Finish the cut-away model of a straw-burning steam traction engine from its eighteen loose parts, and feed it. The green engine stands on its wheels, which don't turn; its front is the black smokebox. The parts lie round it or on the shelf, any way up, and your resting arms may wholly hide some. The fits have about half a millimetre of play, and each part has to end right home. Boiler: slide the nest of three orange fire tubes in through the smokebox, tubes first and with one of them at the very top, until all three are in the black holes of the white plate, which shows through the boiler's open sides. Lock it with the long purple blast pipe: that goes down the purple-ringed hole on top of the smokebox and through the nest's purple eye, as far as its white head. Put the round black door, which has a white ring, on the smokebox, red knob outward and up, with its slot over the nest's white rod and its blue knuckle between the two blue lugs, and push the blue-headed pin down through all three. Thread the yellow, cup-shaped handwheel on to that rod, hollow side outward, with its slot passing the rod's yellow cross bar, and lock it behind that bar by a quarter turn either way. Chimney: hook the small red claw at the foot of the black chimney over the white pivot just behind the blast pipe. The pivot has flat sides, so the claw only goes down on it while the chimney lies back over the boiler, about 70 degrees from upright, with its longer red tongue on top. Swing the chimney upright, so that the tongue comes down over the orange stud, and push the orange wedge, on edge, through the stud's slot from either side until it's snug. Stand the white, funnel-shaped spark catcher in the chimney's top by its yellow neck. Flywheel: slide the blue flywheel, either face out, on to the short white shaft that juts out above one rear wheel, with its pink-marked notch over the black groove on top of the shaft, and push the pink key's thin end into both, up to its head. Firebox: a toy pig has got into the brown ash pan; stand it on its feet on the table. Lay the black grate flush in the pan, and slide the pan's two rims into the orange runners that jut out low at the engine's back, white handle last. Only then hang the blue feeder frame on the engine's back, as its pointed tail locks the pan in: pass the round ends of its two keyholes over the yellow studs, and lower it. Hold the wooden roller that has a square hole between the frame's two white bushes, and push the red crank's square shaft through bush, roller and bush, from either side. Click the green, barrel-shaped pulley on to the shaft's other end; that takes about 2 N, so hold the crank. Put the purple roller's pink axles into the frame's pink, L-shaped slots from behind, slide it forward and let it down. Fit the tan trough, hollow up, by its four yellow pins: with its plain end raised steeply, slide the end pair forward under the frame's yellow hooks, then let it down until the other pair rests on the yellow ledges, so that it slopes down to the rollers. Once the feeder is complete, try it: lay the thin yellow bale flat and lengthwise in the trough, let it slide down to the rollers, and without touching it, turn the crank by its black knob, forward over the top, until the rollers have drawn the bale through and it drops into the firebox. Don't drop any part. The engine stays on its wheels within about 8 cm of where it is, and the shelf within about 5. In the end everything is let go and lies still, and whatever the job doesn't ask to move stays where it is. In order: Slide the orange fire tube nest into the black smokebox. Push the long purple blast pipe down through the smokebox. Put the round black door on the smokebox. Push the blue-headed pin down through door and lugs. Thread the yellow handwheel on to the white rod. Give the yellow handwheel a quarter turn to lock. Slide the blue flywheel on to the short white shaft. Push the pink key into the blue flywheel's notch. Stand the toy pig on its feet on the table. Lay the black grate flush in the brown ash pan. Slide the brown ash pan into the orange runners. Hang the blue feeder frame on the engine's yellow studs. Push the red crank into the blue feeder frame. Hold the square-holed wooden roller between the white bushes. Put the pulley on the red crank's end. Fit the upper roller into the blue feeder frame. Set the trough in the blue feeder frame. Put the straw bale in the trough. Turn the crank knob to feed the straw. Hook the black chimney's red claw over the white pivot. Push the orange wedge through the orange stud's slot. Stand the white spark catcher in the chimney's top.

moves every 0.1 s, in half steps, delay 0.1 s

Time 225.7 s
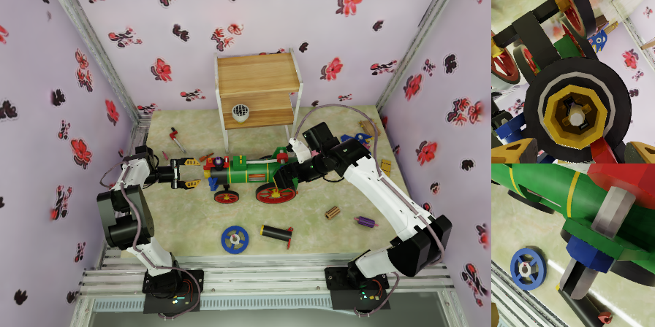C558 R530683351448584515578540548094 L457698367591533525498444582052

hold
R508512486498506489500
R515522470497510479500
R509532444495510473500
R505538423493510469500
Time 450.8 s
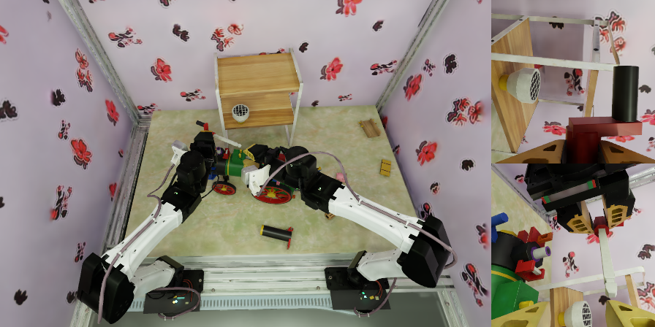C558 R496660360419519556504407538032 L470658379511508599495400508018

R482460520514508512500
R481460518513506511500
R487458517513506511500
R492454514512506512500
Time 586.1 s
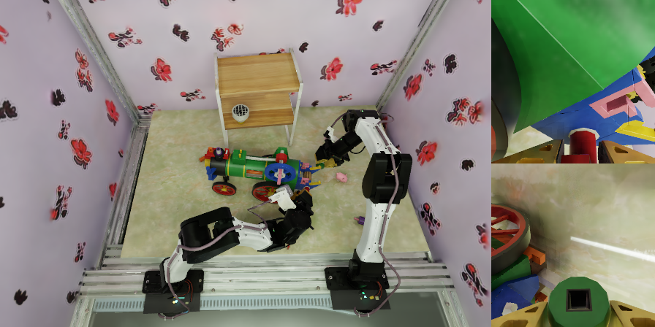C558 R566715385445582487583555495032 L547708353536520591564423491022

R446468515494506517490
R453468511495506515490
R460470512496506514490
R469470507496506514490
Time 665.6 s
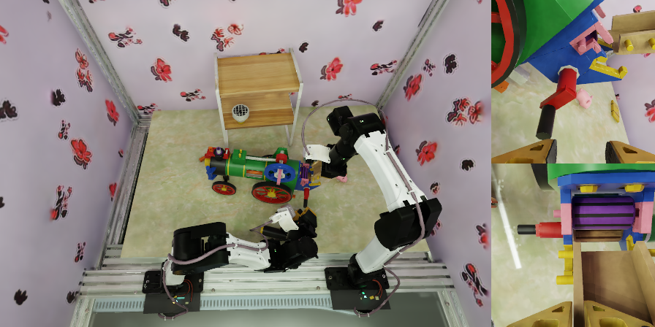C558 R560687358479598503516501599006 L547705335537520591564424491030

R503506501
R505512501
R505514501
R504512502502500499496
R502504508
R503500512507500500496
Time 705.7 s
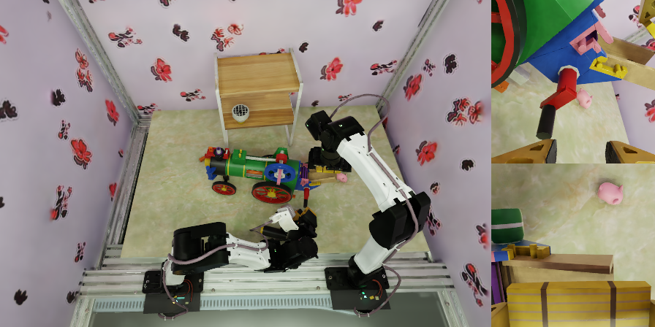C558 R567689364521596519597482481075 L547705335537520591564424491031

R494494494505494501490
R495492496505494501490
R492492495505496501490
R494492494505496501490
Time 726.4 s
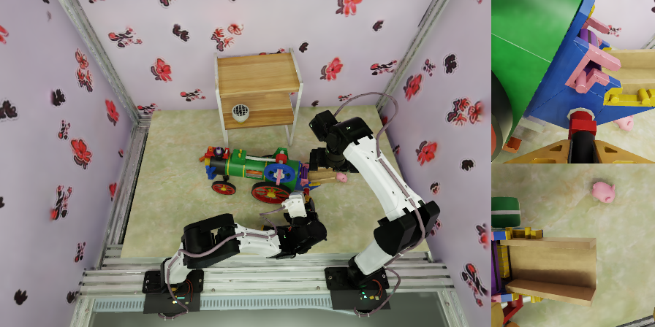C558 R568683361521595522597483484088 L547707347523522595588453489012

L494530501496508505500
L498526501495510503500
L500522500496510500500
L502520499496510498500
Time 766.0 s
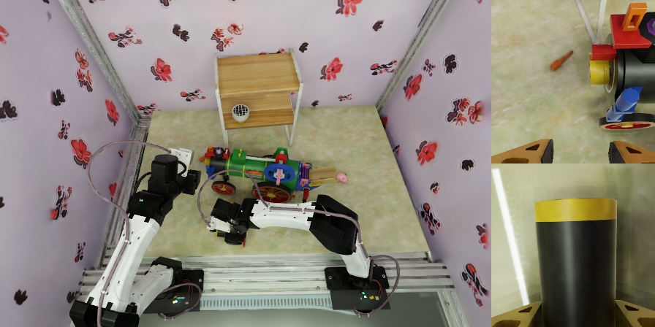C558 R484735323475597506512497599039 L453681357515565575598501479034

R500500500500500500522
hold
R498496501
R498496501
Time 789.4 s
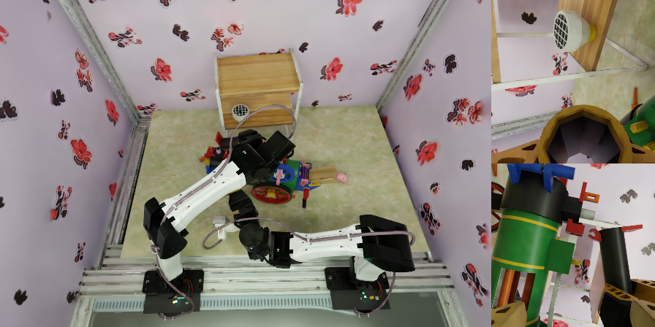C558 R492680339469508595477403501060 L498665375476550583522586454038

L497508499
L496506500
L497506499
L497506499
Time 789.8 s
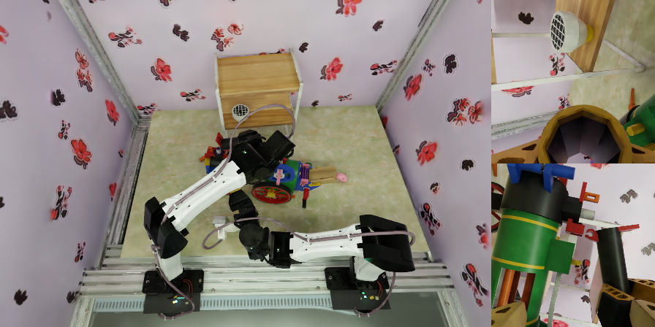C558 R492680339469508595477403501060 L498665376477551583523586454038

L497506499
L497508499
L497508499
L499508498
L499510498
L499510498
L499508498
hold
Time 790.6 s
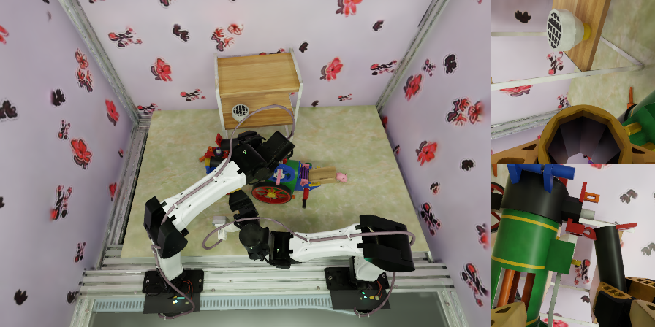C558 R492680339469508595477403501060 L497667376476551582522585453038

L500500500
L500502500
hold
hold
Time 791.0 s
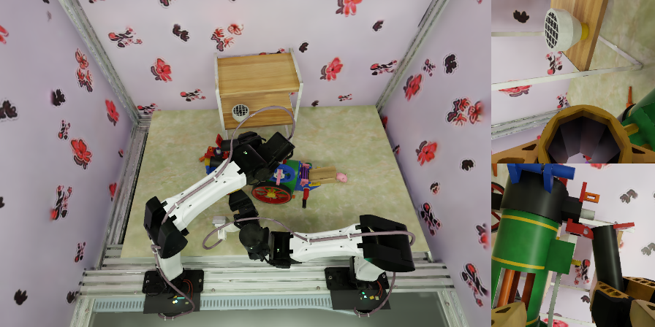C558 R492680339469508595477403501060 L497668376476552582522585453038

L499496498
L499496498
L499496498
L499496498
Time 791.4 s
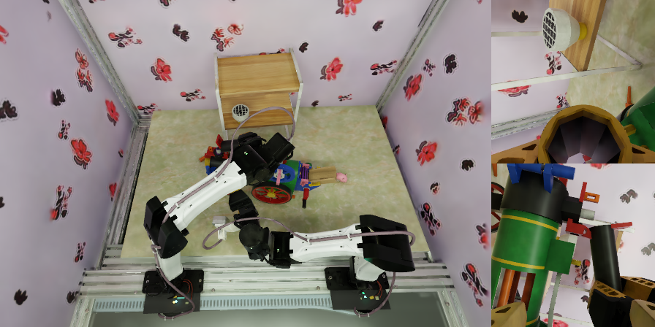C558 R492680339469508595477403501060 L497668376476552582521585453038

L499496498
L502498496
L504498495
L504502495
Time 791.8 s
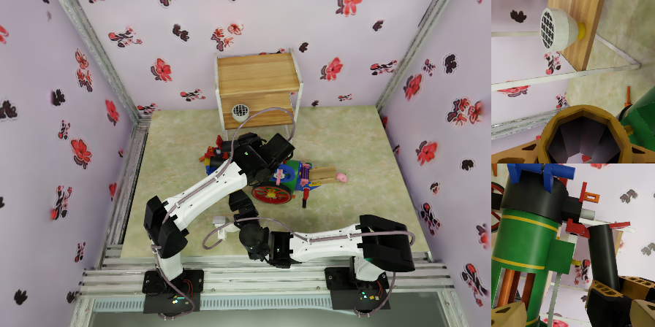C558 R492680339469508595477403501060 L497669376475552582521585452038

L502506496
L501504497
hold
hold
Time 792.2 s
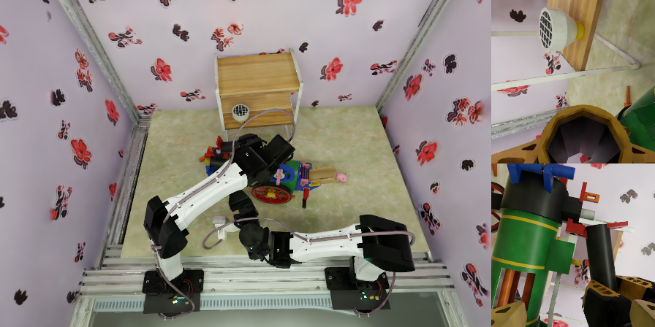C558 R492680339469508595477403501060 L498670376475551582521586453038

hold
hold
L497500499502500496490
L494498501505500492490
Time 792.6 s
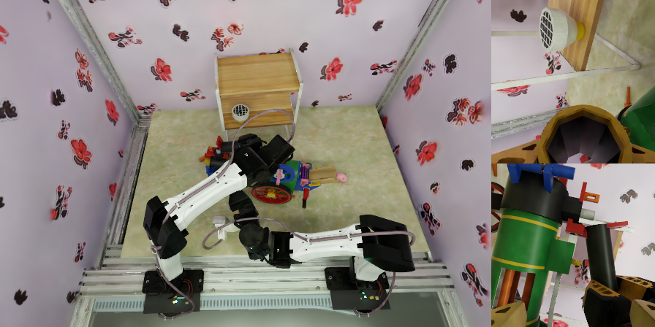C558 R492680339469508595477403501060 L497670376475551583522586454038

L494496501504500491490
L494496501501502490490
L497494502497502488490
L494494501495502484490
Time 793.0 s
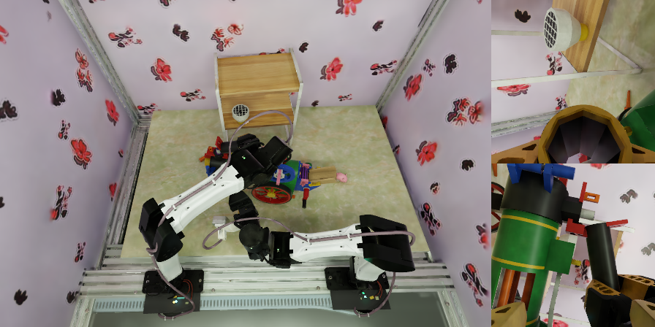C558 R492680339469508595477403501060 L497669375478550584525586456038

L492492502493502481490
L492490502494502478490
L490490503495502475490
L489490502495502475490
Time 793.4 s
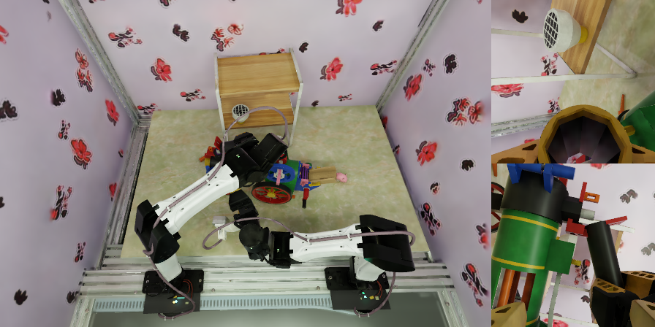C558 R492680339469508595477403501060 L496668376482553583533583454038

L488488503494502474490
L488490503493502472490
L490492503495502480490
L490492503495502480490
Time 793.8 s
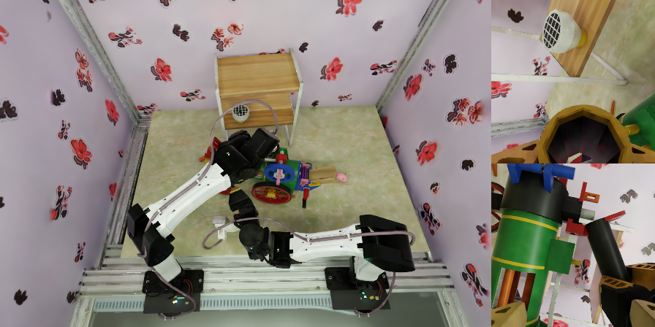C558 R492680339469508595477403501060 L494666376489556582543577452038

L490492503494502478490
L490494503495502480490
L489492502496502477490
L488492503496502477490
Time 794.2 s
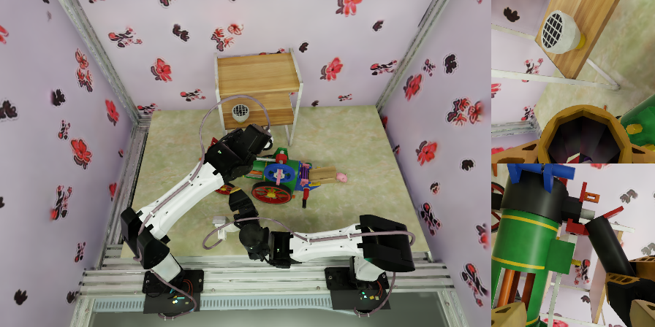C558 R492680339469508595477403501060 L492665376495559581550572451038

L490494503495502480490
L490494503494502478490
L488494503496502477490
L489496502495502480490
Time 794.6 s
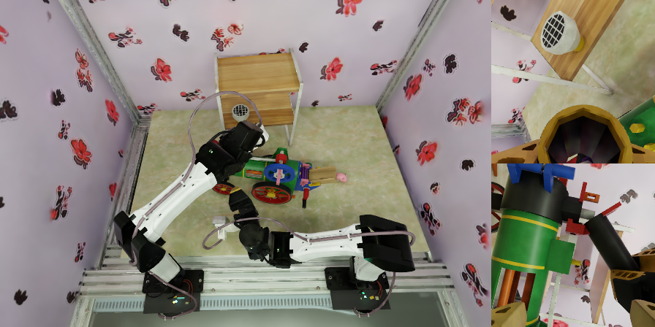C558 R492680339469508595477403501060 L490664376501560580557565450038

L489496502497502479490
L489496504494502478490
L490496503495504480490
L490498503495504480490
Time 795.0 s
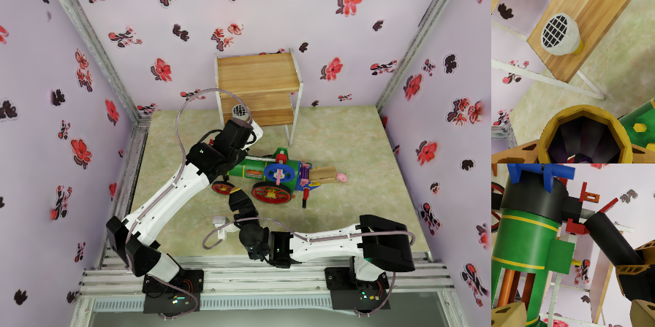C558 R492680339469508595477403501060 L488663377508561579564558449038

L488498503497504479490
L490498503496504481490
L490498503495502480490
L489500504495502480490
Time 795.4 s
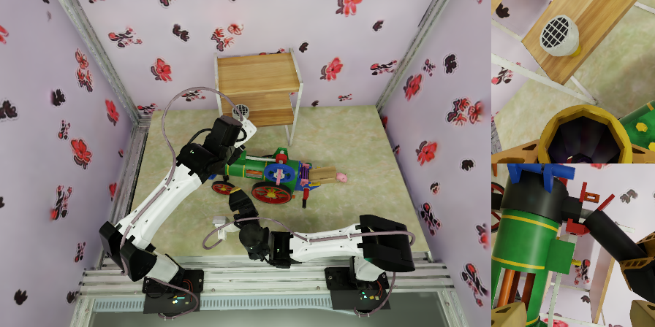C558 R492680339469508595477403501060 L486662377514561578569550448038

L490500503496502481490
L490500503495504480490
L489500504494504478490
L490500503496504481490
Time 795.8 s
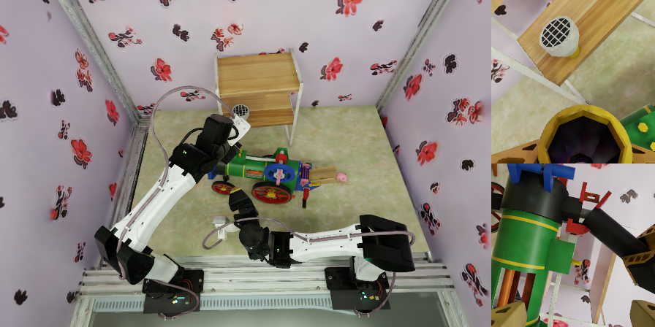C558 R492680339469508595477403501060 L484662377520561577574541448038

L490502503496504481490
L490502503497504479490
L490502503496504481490
L490502503495504480490
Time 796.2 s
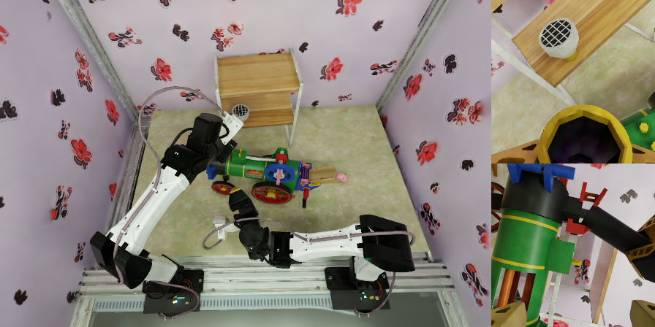C558 R492680339469508595477403501060 L482661378527559576578533447038

L489504504495504480490
L490504503496504481490
L490504503496504481490
L490504503495504480490
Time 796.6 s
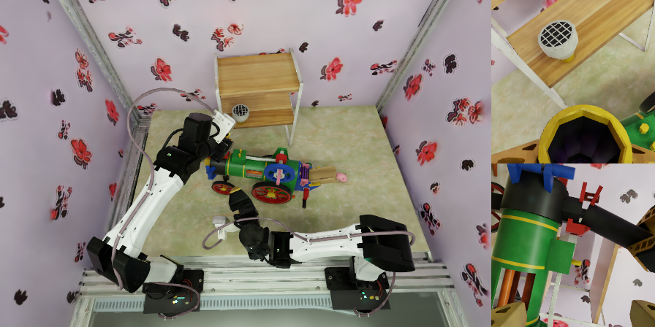C558 R492680339469508595477403501060 L480661378533557575581524446038

L490504503497504483490
L490506503496504481490
L490506503496504481490
L489506504496502481490
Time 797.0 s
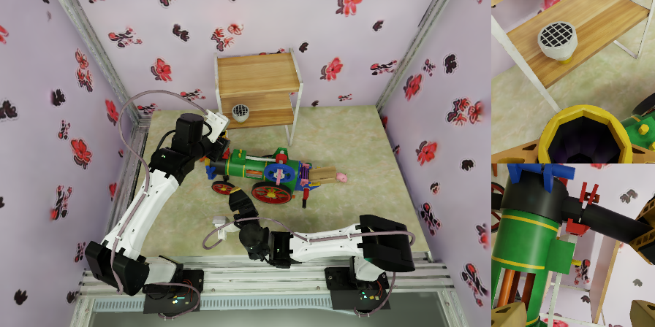C558 R492680339469508595477403501060 L478662378539555574583514446038

L490506503497504483490
L493506504496504486490
L493506504496504486490
L495506503497502488490
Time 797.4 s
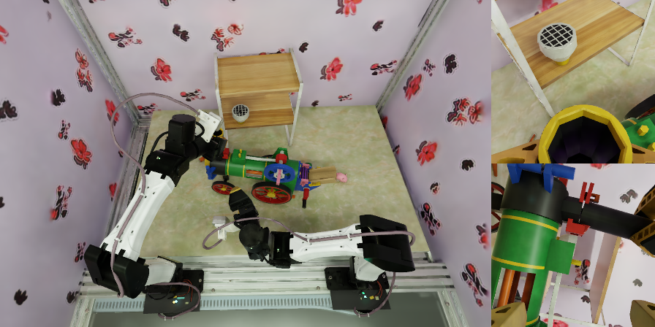C558 R492680339469508595477403501060 L476662379544553573584506446038

L495506503498502489490
L495506503498502492490
L498506504498502492490
L498506504499502494490
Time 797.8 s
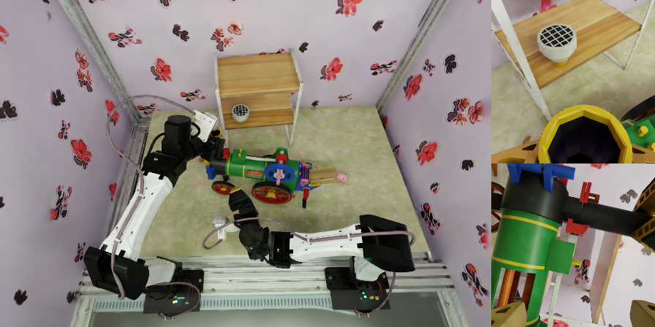C558 R492680339469508595477403501060 L475662379546551573584502446038

L499506503
L500506504
L500506504
L500506504
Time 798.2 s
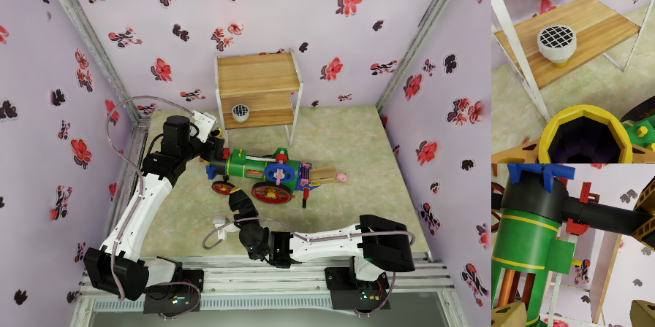C558 R492680339469508595477403501060 L475662379547550573584501446038

L502506503
L500506504
L501506502
L501506502
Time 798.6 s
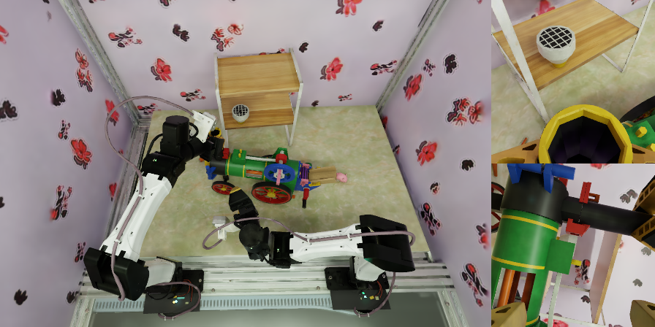C558 R492680339469508595477403501060 L475662379547550573584500445038

L501506502
L501506502
L501506502
L501506502
L501504502
L501504502
L501504502
L501504502
L503498501498500501514
L506492499500500500514
L501494495498500501513
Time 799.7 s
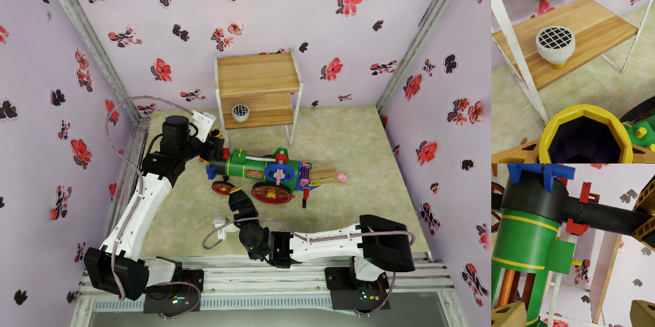C558 R492680339469508595477403501060 L475664380548551572584499446049

L497482483
L491470468504504502500
L486466460502504503500
L476444447508504502500
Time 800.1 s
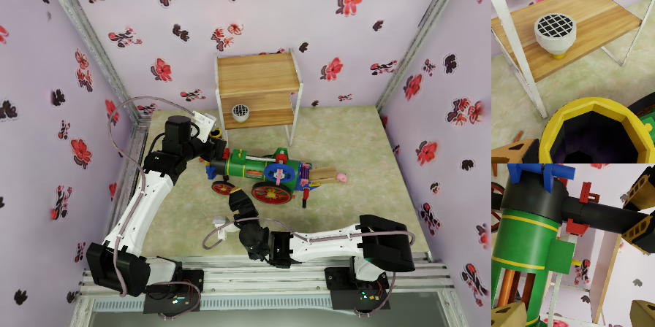C558 R492680339469508595477403501060 L474667379546554570585496447050

L469416435516504500500
L478414443519506501500
L491424457520506502500
L504444472516510504500
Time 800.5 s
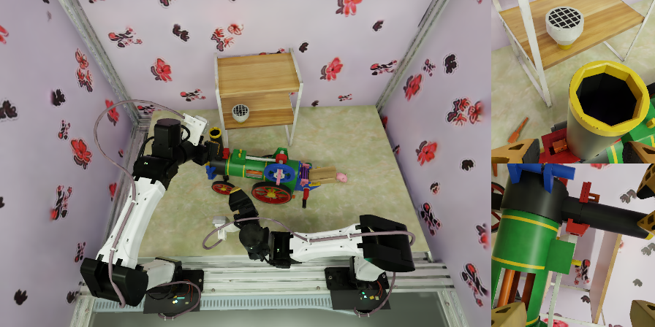C558 R492680339469508595477403501060 L469662374545554571586495449050

L506452478514510504500
L505450481516508504500
L505448481516508504500
L504450484515506503500
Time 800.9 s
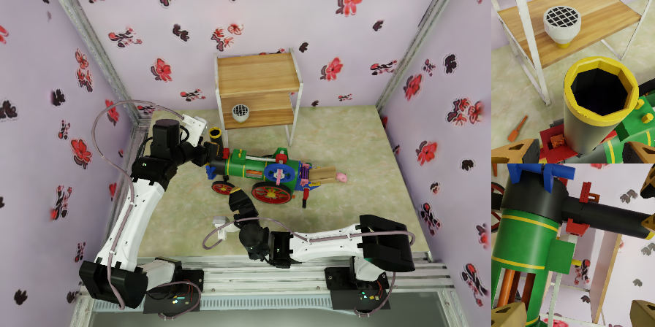C558 R492680339469508595477403501060 L469662373546554571585496448050

L502458487513504502500
L502478492507504500500
hold
L503508501
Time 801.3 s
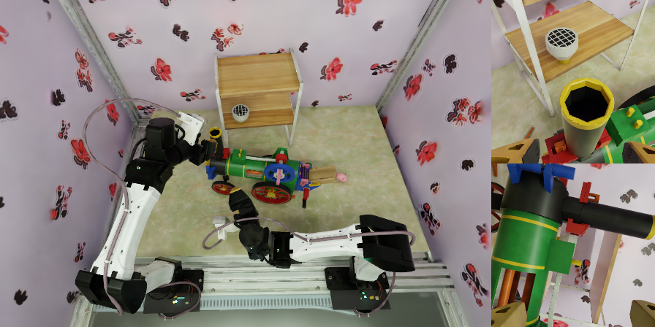C558 R492680339469508595477403501060 L469655371547549573584501446050

L501508502
L501508502
L501508502
L499508503
L499508503
L499508503
L499508503
L499508503
L499508503
L499508503
L501508502
L501506502
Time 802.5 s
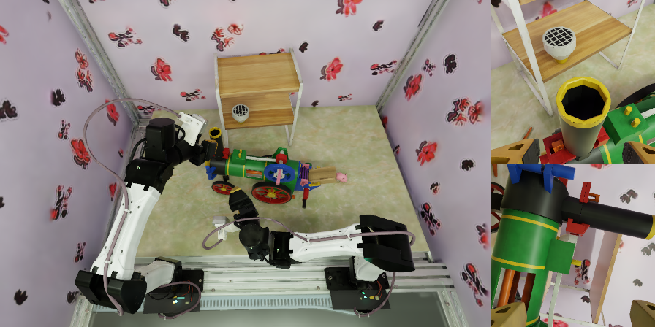C558 R492680339469508595477403501060 L470655371548549573584500445050

L501504502
hold
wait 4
L500506493505510497500
L501514486509522495500
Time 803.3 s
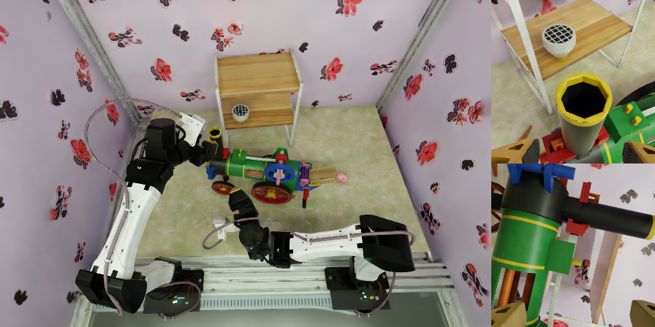C558 R492680339469508595477403501060 L470657371548550572583499444050

L487532478511526496500
L471528475517526497500
L468520473522524498500
L468520482524524502486
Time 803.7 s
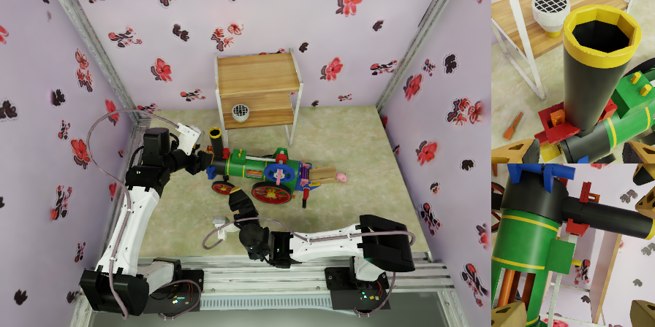C558 R492680339469508595477403501060 L464669368554552566579495439050

L468528489524522502486
L467532496523522503492
L468536505521520504500
L470536513522520506500
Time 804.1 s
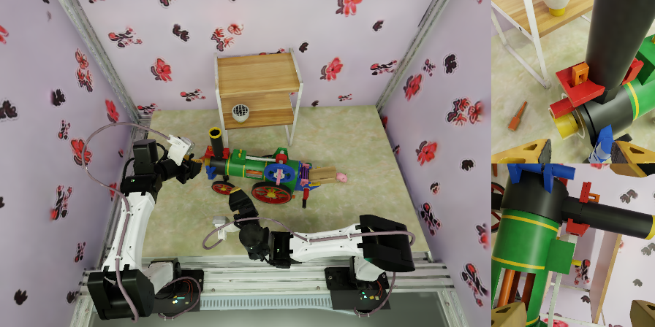C558 R492680339469508595477403501060 L457679367558550565576498435037

L471546522519520505500
L471556529515518505500
L473556532514518504500
L475554536515518505500
